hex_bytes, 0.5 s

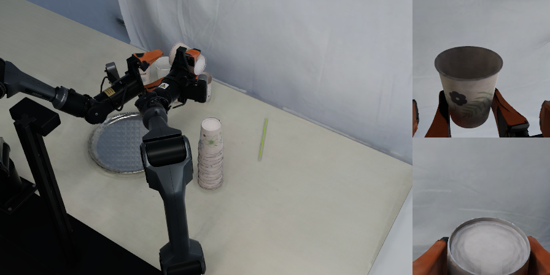R -28 899 1132, 47 8 88, -2 100 -8, 56. L -121 899 1109, 79 -17 59, -12 -99 -11, 96. Camera 1215, 0 72 69, 100 0 0

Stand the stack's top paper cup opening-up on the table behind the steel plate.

82B80881480282A80D8A37FA8007FD809804802099
